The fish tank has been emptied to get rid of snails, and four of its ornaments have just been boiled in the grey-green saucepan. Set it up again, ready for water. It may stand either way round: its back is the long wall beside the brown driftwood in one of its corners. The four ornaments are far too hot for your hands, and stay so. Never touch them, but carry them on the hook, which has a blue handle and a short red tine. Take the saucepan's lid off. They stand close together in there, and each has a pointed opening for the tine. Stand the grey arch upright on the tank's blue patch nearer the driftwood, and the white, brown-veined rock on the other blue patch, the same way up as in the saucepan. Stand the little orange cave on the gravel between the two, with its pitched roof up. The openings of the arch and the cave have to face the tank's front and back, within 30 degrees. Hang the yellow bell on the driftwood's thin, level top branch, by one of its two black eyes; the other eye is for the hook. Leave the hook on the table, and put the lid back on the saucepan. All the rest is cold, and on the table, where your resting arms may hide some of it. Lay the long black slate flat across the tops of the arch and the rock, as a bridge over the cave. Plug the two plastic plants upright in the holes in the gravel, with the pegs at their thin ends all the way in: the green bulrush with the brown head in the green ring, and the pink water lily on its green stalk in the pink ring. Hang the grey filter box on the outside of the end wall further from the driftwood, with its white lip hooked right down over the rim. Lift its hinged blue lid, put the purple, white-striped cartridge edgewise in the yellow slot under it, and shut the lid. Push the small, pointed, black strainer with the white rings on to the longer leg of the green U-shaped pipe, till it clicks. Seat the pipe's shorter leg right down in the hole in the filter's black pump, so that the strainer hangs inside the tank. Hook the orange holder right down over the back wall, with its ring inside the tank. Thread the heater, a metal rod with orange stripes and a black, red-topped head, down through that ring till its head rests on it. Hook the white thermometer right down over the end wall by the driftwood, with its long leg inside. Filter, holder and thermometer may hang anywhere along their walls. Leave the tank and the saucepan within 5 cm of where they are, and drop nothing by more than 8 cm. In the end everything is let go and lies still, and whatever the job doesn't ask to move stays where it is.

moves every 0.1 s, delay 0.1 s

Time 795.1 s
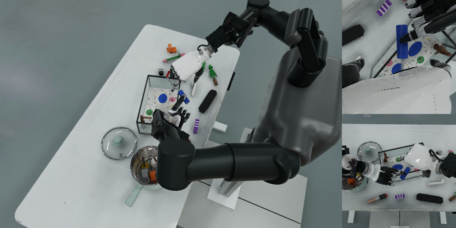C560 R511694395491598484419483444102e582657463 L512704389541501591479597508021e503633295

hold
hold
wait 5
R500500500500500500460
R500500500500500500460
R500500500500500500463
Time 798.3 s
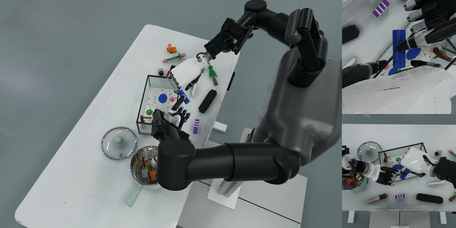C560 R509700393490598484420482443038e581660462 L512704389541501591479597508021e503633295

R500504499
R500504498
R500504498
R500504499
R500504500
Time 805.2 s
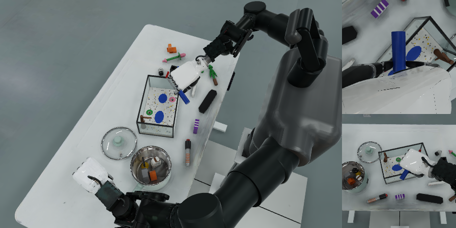C560 R509703392490598483420482443020e581662461 L440701313490590542423466554034e517629263

hold
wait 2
R505500498496501492490
R509500497492502485490
R510500497491503484490
R511500497491503484490
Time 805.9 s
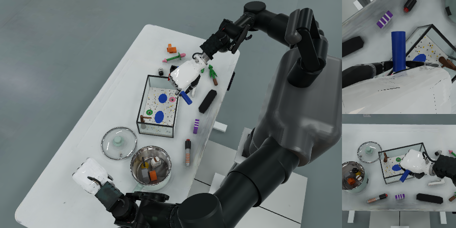C560 R512703391503597475417488446020e581661461 L440701312490590542423466554034e517629263

R512501496490503484490
R510501497490503485490
R506502498494502490490e499493501
R505502499494501491490e499492502
R505498499491502489490
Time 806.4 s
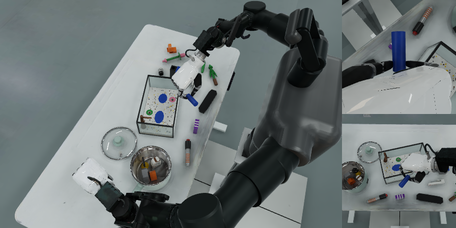C560 R517704389525588459414501449020e580661461 L440701312490590542423466554034e517629263

R504500501493502491490
R505501500494502491490
R507501499492502489490
R505502499492502490490e499494501
R505502498493502490490e498493501
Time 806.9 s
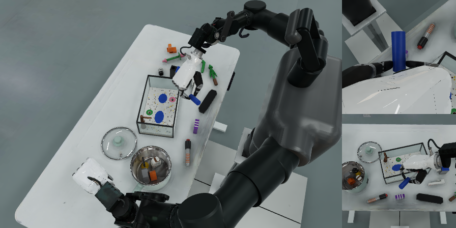C560 R520704388538575447413509451020e580660461 L440701312490590542423466554034e517629263

R501498500493502492490
R503500500493501492490
R504502499495501493490
R504503499495501493490e498495500
R504502499495501493490e498493500
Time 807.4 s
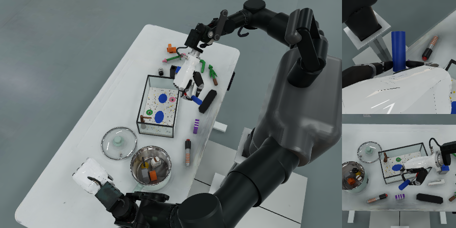C560 R522704387547563438414515451020e579659461 L440701312490590542423466554034e517629263

R500498501495502494490
R501499500495501494490
R502501499496501494490
R503502499496501494490
R503502499496501494490e498494500
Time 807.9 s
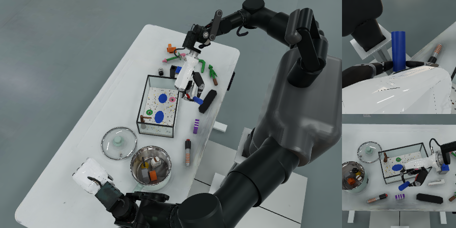C560 R523703386552552432415520451020e578658460 L440701312490590542423466554034e517629263

R503502499495501494490e497493500
R499498500496501496490
R500500501496501495490
R502500499496501495490
R503501499495501494490
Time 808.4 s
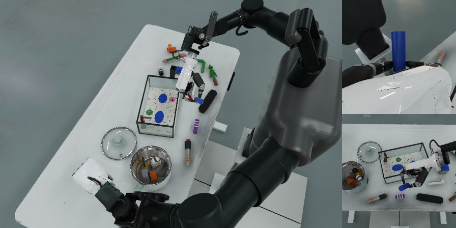C560 R524703386555541428417524450020e577657460 L440701312490590542423466554034e517629263

R503502499494501492490e495497498
R503503499493501491490e494496497
R499498499494501494490
R500499499497500496490
hold
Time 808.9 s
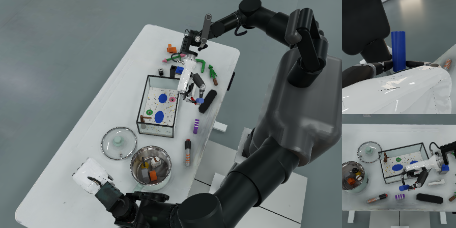C560 R526704385559527424419528448020e575657459 L440701312490590542423466554034e517629263

hold
hold
hold
L504503507501502499500e499501501
L517511525503506497500e497506502
L535519549507513493500e494512503
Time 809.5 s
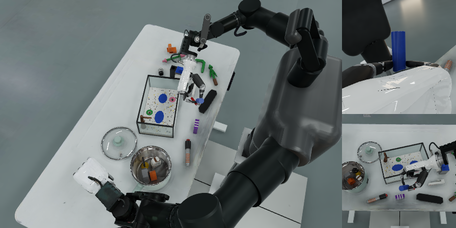C560 R526704385559526424420529448020e575657459 L442702314492590543424466556034e517630264

L554523567511518489500e492518504
L572522577514521486500e491523504
L586515580517524485500e492528504
L594503577519524484500e494532503
L595490568521523485500e497534502
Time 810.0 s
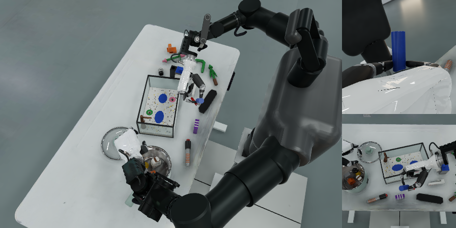C560 R526704385559526424420529448020e575657459 L476709349528575559440466572034e514640265

L590477556522521486500e500534501
L578470543521517488500e503532500
L563468529519513491500e504527499
L546472518515509493500e505521499
L526482510509505496500e503513499
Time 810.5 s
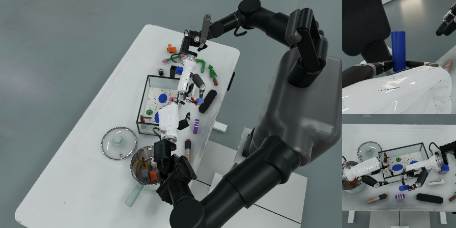C560 R526704385559526424420529448020e575657459 L516695371561544566455450574034e514654266

L511493504504502498500e501506500
L503498501
hold
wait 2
L506502505499498501500
L511504509499497501500
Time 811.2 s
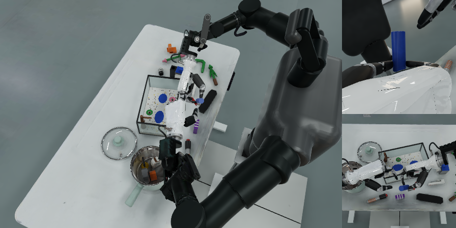C560 R526704385559526424420529448020e575657459 L521692373563539567456447573034e515657266

L513504508499498500500
L509504507
L507504507
L506504506
L506503505
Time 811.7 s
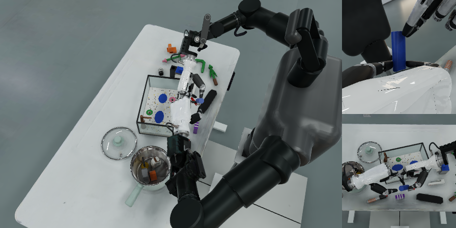C560 R526704385559526424420529448020e575657459 L525694377561540568454448572034e514659267

L503502503
L503502503
L504504504
L504504504e502508501
L502502503500500500462e502507500
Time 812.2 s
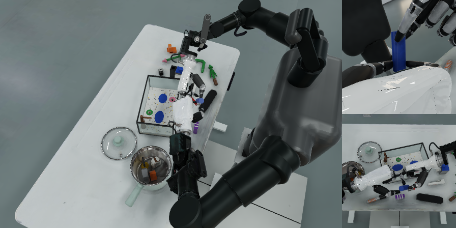C560 R526704385559526424420529448020e575657459 L527695379561540568454448572034e514661268

L500500501500500500462
L500500500500500500484
L500500500500500500484
L500500500500500500484
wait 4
R500500500500500500526
R500500500500500500526
R500500500500500500516
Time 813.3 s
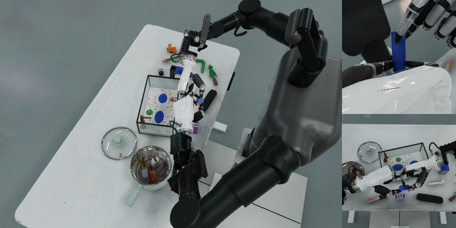C560 R526704385559526423420529448026e575657459 L528696379562540568454448572021e514662268

R500500500500500500505
hold
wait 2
R498499503
R496499505
R494498506
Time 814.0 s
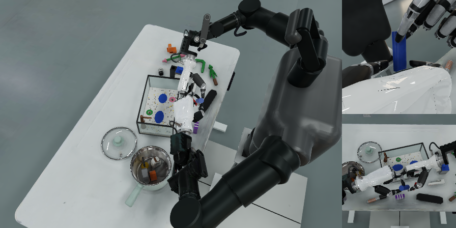C560 R526704386559525424420529448033e575657458 L528696379562540568454448572021e514662268

R494497505
R494497505e495487499
R495498505e495485499
R492494504
R494496504
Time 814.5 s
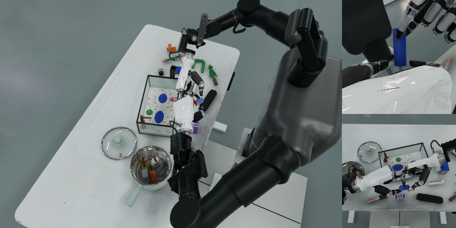C560 R524703388559525424420529447033e573654458 L528696379562540568454448572021e514662268

R496498504
R497499503
R497499503e496490499
R497498503e496488498
R494495502
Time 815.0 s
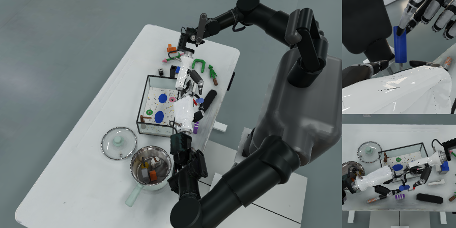C560 R523703390559525424420530448033e572652457 L528696379562540568454448572021e514662268

R496497502
R497499502
R497499502
R497499502
R497499503
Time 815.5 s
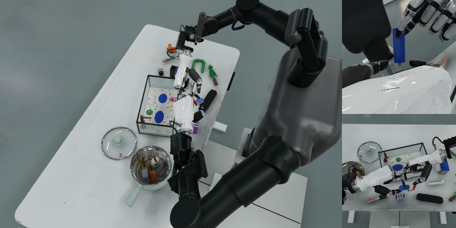C560 R522702390559525423420529448033e571651457 L528696379562540568454448572021e514662268

R497499503e498493499
R497498502e498492499
R495496501
R497498502
R498499502
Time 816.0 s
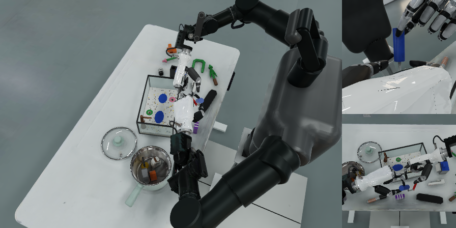C560 R521702391559525423420529448033e570649456 L528696379562540568454448572021e514662268

R499499502
hold
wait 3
R498500501500501501500e502501501
R497502503500502503500e504504503
R496506505500503505500e508509505
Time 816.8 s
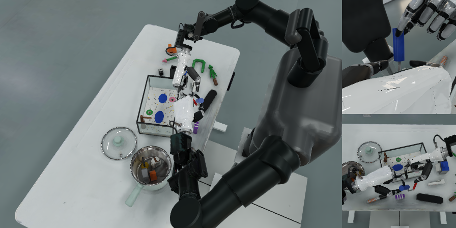C560 R520702392558527423419528448034e571650457 L528696379562540568454448572021e514662268

R494509508500504507500e512515507
R491512513501506509500e515518509
R488514519502508511500e520521510
R486514525504510512500e524522511
R484515533505513513500e528522511
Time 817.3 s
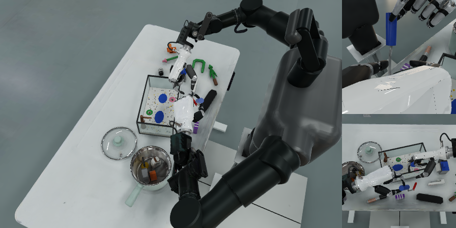C560 R514705398545539420411514457034e578657460 L528696379562540568454448572021e514662268

R483515542507515514500e531522510
R483515552509517514500e534521509
R485513560511518514500e536518508
R488510568514520514500e537515507
R493507575516520514500e538513505
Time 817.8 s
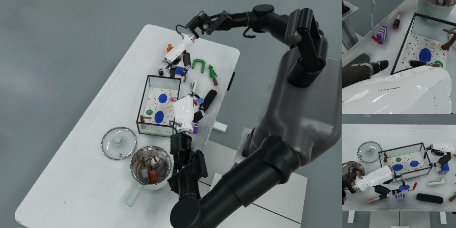C560 R504708424507562422402491484034e593667464 L528696379562540568454448572021e514662268

R499504579517520512500e536510504
R505501578517519510500e534507502
R509496575518517509500e531504501
R513493569517516507500e528502501
R514491560515514506500e525500500
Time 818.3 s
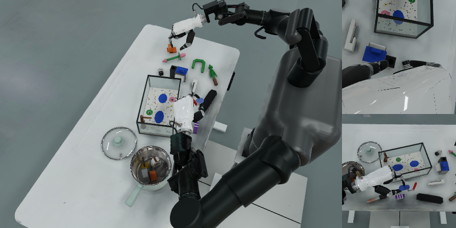C560 R504705464469581450405470510034e609671465 L528696379562540568454448572021e514662268

R514492548513510505500e520499500
R512493535510507503500e515499500
R508496520506505501500e509499500
R504498508502502501500e505500500
R502499502
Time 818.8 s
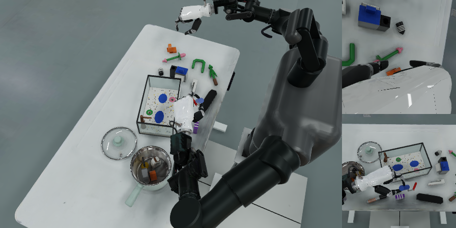C560 R509701482458586470409461517034e617670465 L528696379562540568454448572021e514662268

hold
R500500502
hold
hold
hold
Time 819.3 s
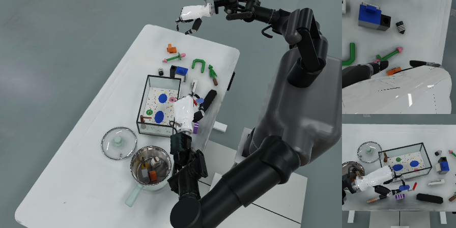C560 R510701483458586470409461517034e617670465 L528696379562540568454448572021e515661267

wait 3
L490490487495498500490
L479481474491496499490
L474479470491496501490
L476484471492497501490
L479486473493497500490
L479487472493496500490
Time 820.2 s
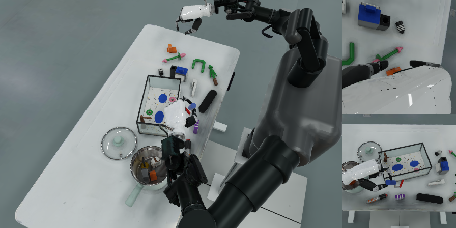C560 R510701483457585470410461517034e617670465 L518689368559548564450459576021e519648259

L479488471493497500490
L479489472493497499490
L478491472493497499490
L478492470493497499490
L478492471493497499490
